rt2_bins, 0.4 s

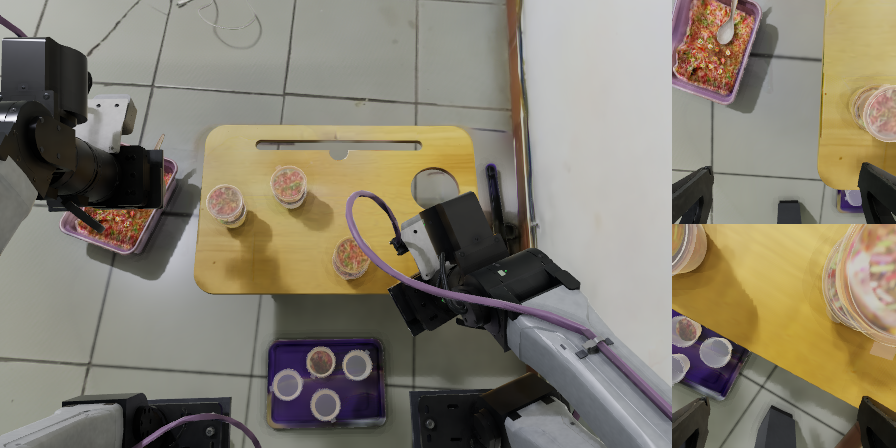R 177 -153 59, 19 12 -97, 47 -88 -2, 75. L 295 234 159, 25 1 -97, 1 -100 -1, 75. Camera 58 -12 717, 31 -2 -95, -3 -100 1

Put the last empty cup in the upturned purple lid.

0 169 61 149 129 127 51 41 128 128 128 128 128 128 41
